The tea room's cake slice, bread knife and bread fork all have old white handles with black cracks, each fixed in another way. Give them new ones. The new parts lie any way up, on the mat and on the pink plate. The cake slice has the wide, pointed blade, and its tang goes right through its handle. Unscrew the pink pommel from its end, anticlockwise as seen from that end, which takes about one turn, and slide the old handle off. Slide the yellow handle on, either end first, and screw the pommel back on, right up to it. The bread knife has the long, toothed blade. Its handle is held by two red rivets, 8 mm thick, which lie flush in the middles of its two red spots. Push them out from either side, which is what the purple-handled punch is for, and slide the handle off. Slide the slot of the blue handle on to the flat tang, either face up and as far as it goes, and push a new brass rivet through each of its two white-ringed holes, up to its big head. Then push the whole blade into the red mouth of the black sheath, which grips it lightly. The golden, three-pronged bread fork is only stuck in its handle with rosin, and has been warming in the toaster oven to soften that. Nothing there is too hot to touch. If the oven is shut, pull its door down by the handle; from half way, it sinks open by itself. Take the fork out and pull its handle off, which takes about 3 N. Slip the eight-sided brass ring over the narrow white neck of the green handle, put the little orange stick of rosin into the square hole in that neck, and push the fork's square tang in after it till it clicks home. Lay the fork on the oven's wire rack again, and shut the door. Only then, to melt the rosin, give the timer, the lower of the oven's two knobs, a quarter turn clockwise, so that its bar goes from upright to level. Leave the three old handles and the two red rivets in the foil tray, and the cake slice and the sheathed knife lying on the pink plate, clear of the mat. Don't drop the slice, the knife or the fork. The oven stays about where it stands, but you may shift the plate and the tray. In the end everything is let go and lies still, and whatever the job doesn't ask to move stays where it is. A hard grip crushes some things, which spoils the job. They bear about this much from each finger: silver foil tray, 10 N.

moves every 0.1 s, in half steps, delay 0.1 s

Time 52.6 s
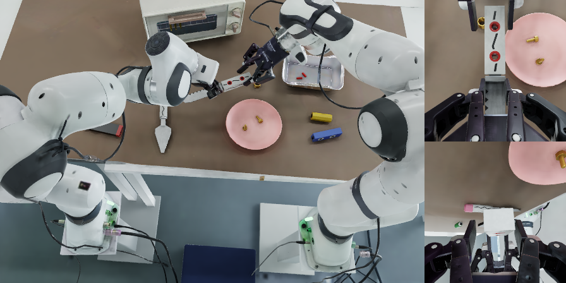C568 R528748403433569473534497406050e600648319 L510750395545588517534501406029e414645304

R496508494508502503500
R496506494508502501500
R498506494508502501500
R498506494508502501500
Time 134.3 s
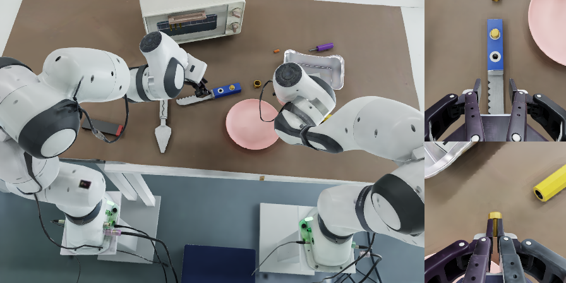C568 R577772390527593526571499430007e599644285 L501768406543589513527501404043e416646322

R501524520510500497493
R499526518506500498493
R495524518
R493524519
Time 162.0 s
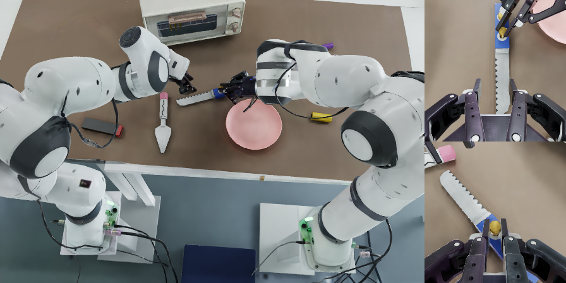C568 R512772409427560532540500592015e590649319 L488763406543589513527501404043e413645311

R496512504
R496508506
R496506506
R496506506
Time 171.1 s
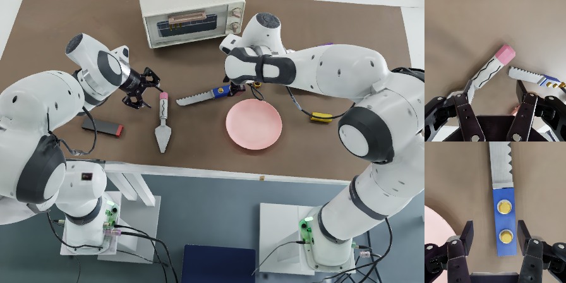C568 R518771408477597494475500597056e589651322 L454766393553585500558464573064e410645295

R508474529503496486500 L412484444471476492500
R508474527505498490500 L414484446473476492500
R508472526505502492500 L414484446473476492500
R510470523506502494500 L414484444471476494500
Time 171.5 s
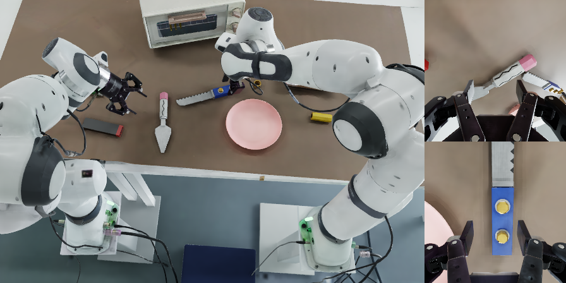C568 R518771409481598491470503595056e588652325 L441767387556582495548472583064e410646291

R510470521506504494500 L418484446471478494500
R510470521508504493500 L418484446471476494500
R507472516506504496500 L420484448471476494500
R503478508 L424486449473478494500
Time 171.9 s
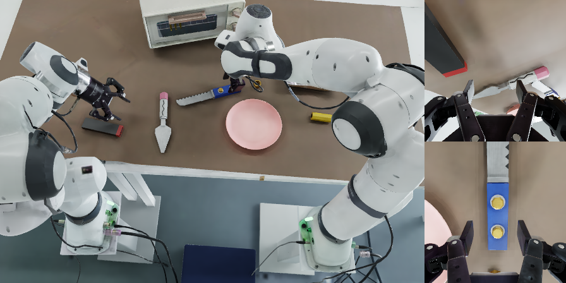C568 R519769412483598493471502596056e588652325 L428767381559580490538483591064e410646291

R502486498 L447484458480484495500
R504490494 L455486463482486495500
R505494492 L464486467482488497500
R505494492 L466488468482490497500
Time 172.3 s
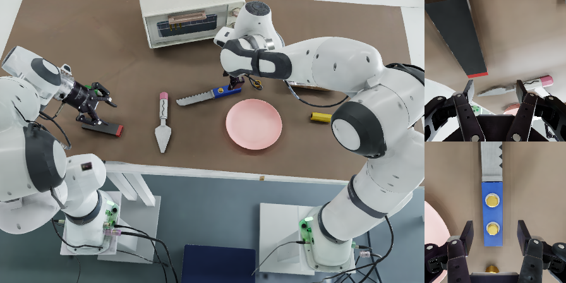C568 R519768413484598494472501596056e587652325 L419767377561578488531490595064e410646291

R506496494 L468488472484490497500
R506500494 L472488476486492497500e506500504
R506502494 L476488480486492497500e506500506
R504504494 L483488481488494497500
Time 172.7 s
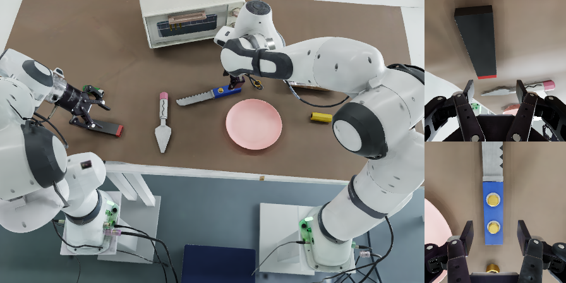C568 R519767412484598494472501596056e588652324 L415767375562578488527494596064e411646292

R502502498 L485490483488494497500
L485490485488496497500
L485490485488496497500
L487490487488496497500
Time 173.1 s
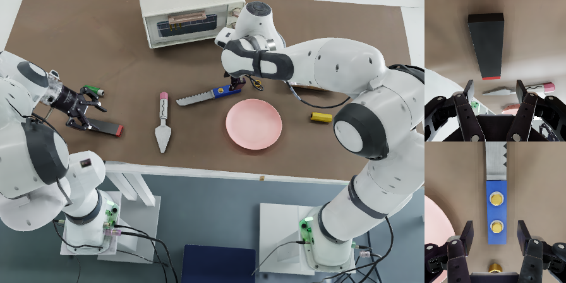C568 R519767411484598494472502596056e588651323 L412767373562577487525496597064e412646292

L491488491490498497500
L495486492490498497500
L497486492492498497500
L498486494492498497500
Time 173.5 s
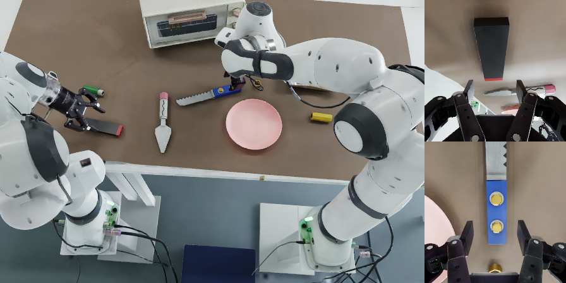C568 R519767412484598494472502596056e588651323 L412767373562577487524497597064e411646293

L498486494492498497500
L496488496494500496500
L498492498
hold
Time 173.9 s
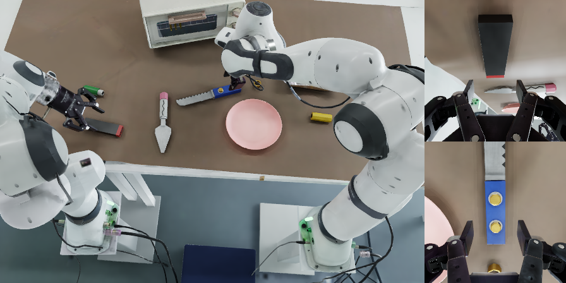C568 R519767412484598494472501596056e588651323 L411766372563576485524500597064e411646293

hold
hold
hold
hold
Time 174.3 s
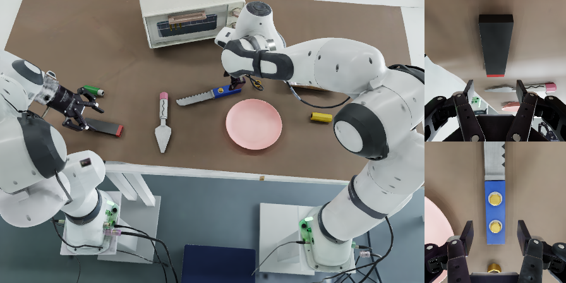C568 R519767412484598494472501596056e588651323 L411766372564575484524501597064e410645294

hold
R500506500 L502504500
R500510500 L504506498
R498522498 L510518497
R496534498 L516530495
R492544501500498498500 L522542494
R490550501 L526550496
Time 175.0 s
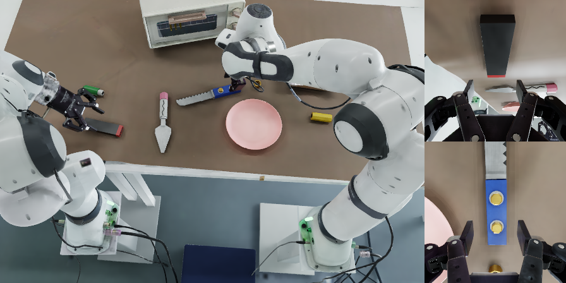C568 R520770411484599495472501596056e588652324 L412768371564575483524502597064e410645295

R488544503 L526542500
R488542505 L528540502506500500500
R488540505 L526536504508500499500
R488536505 L526534504508500499500
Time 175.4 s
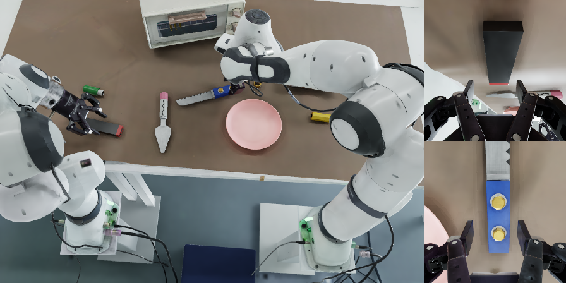C568 R519775411484599494472501596056e587653326 L413772370563575482523504597064e409645297

R488530505 L524528504508500499500
R488528505 L522526504508500499500
R490528505 L522526504508500499500
R490530505 L522528504508500499500
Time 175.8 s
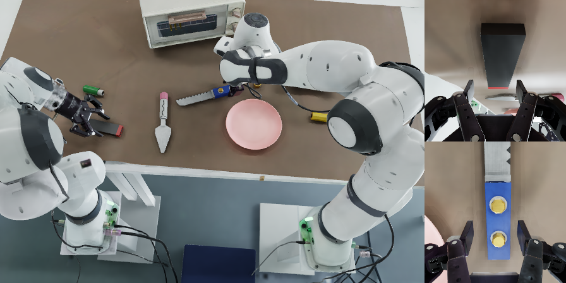C568 R519777411484599494472501596056e586653327 L414774370563575482523503597064e408644299

R490526505 L520526505508502499500
R490524505 L520524505508502499500
R490522505 L518522505508500499500
R490520505 L518518505508500499500
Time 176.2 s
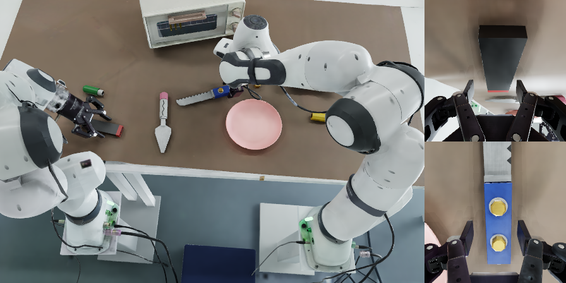C568 R519779411484599494472501596056e585654328 L415776370563575482524503597064e408644300

R490516505 L516516505508500499500
R490516505 L514514505508500499500
R490514505 L514514505508500499500
R490514505 L514514505508500499500
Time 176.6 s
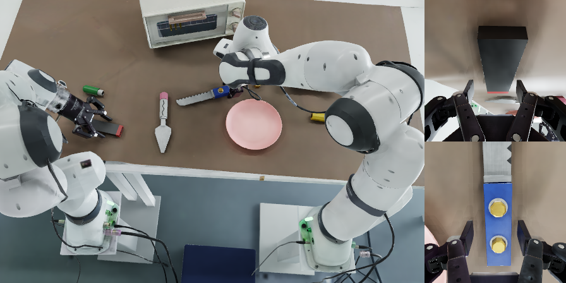C568 R519780411484599494472501596056e585654328 L416776370564575483523502597064e408644300

R492512505 L512512501
R492508507 L508508499
R494504506 L504502500
R494498506
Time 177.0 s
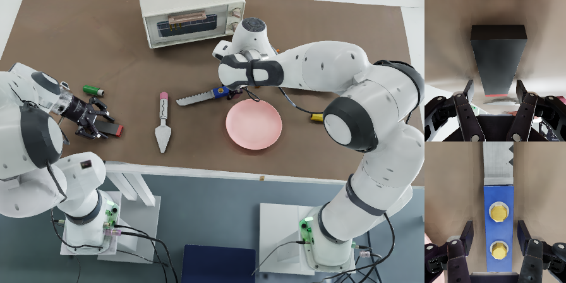C568 R518782411485599494472501596056e584655329 L417778370564576484524500597064e408644300

R496496506
R498496502
hold
hold
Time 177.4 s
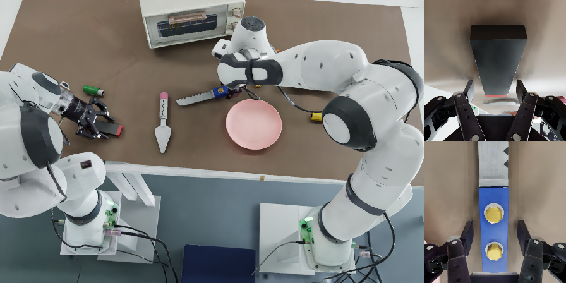C568 R518781412484599495471501596056e584655330 L417778370564575485524500597064e408644300

hold
hold
hold
hold
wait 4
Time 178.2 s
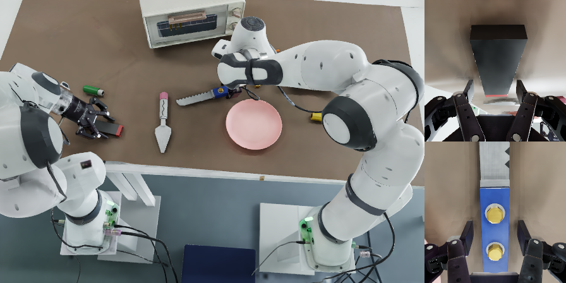C568 R518781411485599494471501596056e584655330 L417778370564575485524500597064e408644300

R502498500500500500460 L500498502500500500460
R500498500500500500460 L500498502500500500460
R500498500500500500460 L500498502500500500460
R500498500500500500462 L500498500500500500460
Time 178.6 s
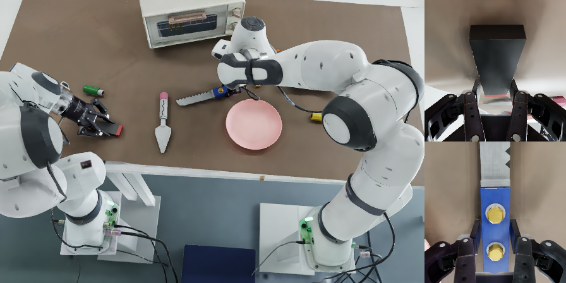C568 R518781411485599494471501596030e584655330 L417778370564576485524500597039e408644300

R500498500500500500469 L500498500500500500460
R500500500500500500469 L500498500500500500460
R500500500500500500469 L500498500500500500460
R500498500
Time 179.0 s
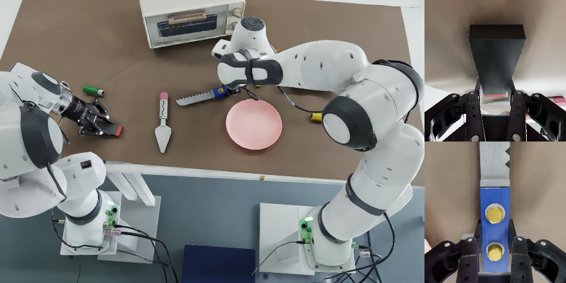C568 R518781411485599494471502596031e584655329 L417778371564576485524499597039e408644299

R500498500
R500498500
hold
R500492500 L500494498
R500486500 L500488498
R502464500 L504470500
R502444498502504500490 L506454502
R507418489502514500490 L521444511498502502490
R513396479502522500490 L533438520
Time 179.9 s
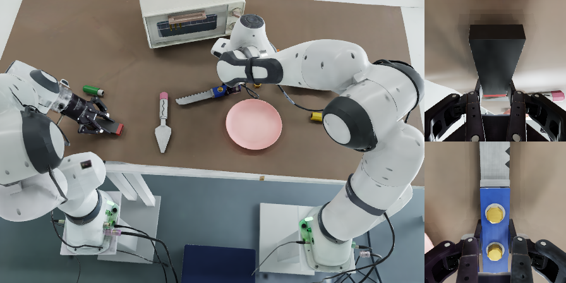C568 R517778412485599493471502596031e585654328 L419773372565575485524498597039e409645297

R520392465502532500490 L552450528496506504490
R525398452502538500490 L569460537496506504490
R526420448504536500490 L569474537496506502490
R533440435504538500490 L573482541494506500490
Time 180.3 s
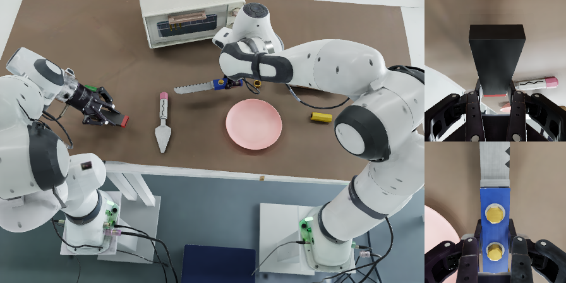C568 R518764409484599496486502599031e589650320 L427766376562576484528498596039e411646292

R537454427502538500490 L575486545494504500490
R541462423502540500490 L576492551494504500490
R542466419502540500490 L580496556494506500490
R542470415504542500490 L581500560494506498490
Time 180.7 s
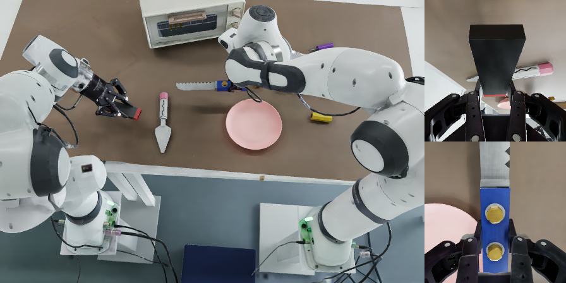C568 R522758401484599498503503600031e594646311 L438762381561577482531498595039e411646294

R542474413506540502490 L579502561494506498490
R538484415506540502490 L581504562494504498490
R536492421508540503490 L583504564494504498490
R533498427508538503490 L581504564494504498490
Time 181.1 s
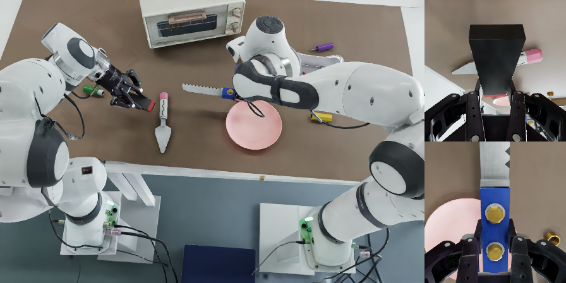C568 R526756390485599499521504598031e600644301 L450760388561577480535497594039e411645300

R526506442508534503490 L583502564492504499490
R519510453508530503490 L583502566492504499490
R511510463508526503490 L579504563494504498490
R508506475508520503490 L558508552494502498490
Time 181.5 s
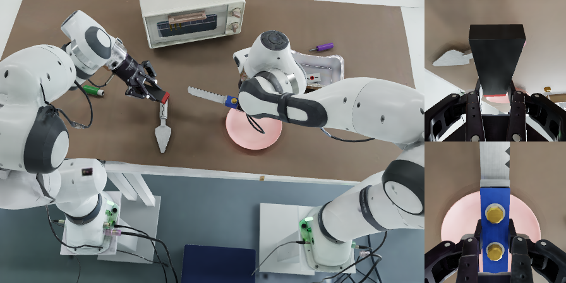C568 R528758382485599502534503594031e603644295 L462757395560577477539498592039e410644308

R503502486508516503490 L549512547494502498490
R500498494508512503490 L539512541494500500490
R498496498508512503490 L535512540
R496496498508510503490 L533514536
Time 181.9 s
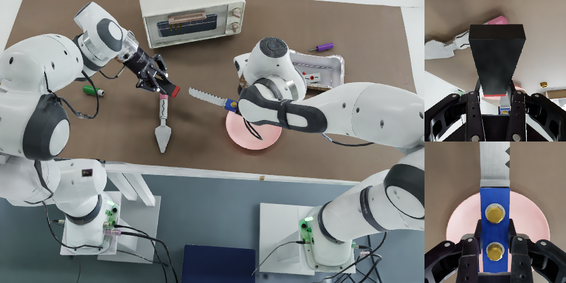C568 R527759381485599503538503592031e603644293 L469756400560576475540498591039e410644314

R498498500508510503490 L526514532494500502490
R498498500506508504490 L520516529
R500500500506508504490 L514518525
R498500502506506502490 L510520525
